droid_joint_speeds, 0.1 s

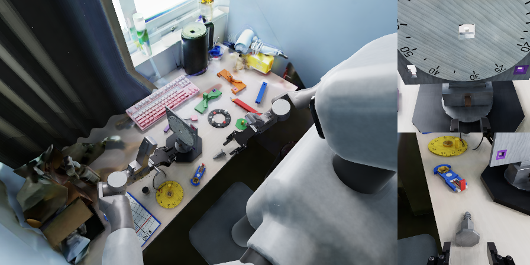R joints 58 74 -114 -108 41 -20 14, 279 -111 31, 23 85 -47, 97 -26 0, 43. L joints -36 41 56 -69 -33 -10 -61, 429 73 41, 2 -92 -39, -100 -2 0, 26. Camera 91 256 798, 37 -36 -85, -69 -72 0

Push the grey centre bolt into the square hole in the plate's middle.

[-0.03, -0.05, -0.01, -0.01, -0.02, 0.02, -0.08, 0.38, 0.00, 0.00, 0.00, 0.00, 0.00, 0.00, 0.00, 0.63]
